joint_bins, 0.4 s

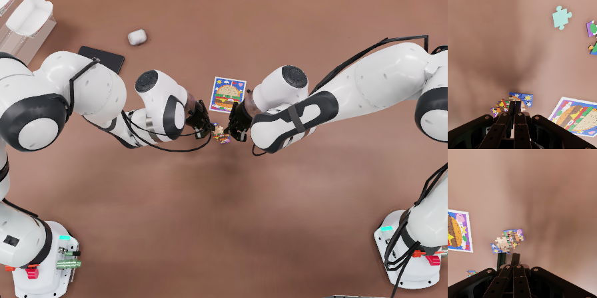R joints 18 25 37 -134 22 174 118, 321 -14 76, -2 42 -91, -100 -3 1, 0. L joints -30 31 -27 -128 -48 176 -94, 354 39 27, 1 -43 -90, 100 3 -1, 0. Camera -187 17 1302, 34 -1 -94, -3 -100 0

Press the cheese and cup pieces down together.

128 128 128 128 128 128 128 1 131 133 124 128 125 133 133 1
